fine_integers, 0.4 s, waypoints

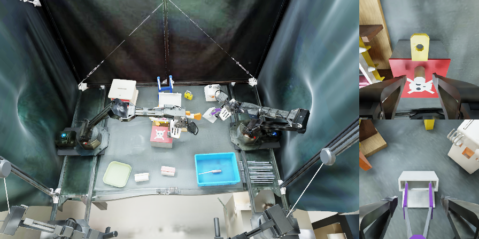R 136 -298 88, 43 49 -76, 75 -66 0, 60. L -8 3 101, 4 31 -95, -99 13 0, 41. Camera -690 -14 1340, 53 -3 -85, -4 -100 1
13586,-29769,8797,-24650,-11212,-9092,6041,-753,286,10075,-19056,21638,3045,4088

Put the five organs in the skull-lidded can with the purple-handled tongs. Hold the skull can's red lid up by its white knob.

13698,-29466,8733,-24706,-11131,-8964,6052,-953,295,9675,-19018,21753,2967,4026
